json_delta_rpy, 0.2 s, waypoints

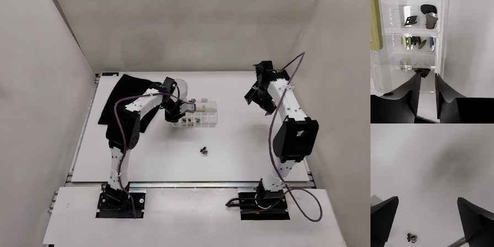R 388 -316 166, 29 -29 -91, -70 -71 1, 86. L 395 76 54, 3 -48 -88, -100 0 -3, 22. Camera -183 23 954, 52 1 -85, 0 -100 -1

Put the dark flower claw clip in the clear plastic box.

{"right": {"position": {"x": -0.2, "y": 0.1, "z": 0.2}, "grip": 0.99}, "left": {"position": {"x": 2.7, "y": -1.2, "z": 3.1}, "rotation": {"roll": -0.5, "pitch": -0.7, "yaw": -0.4}, "grip": 0.17}}
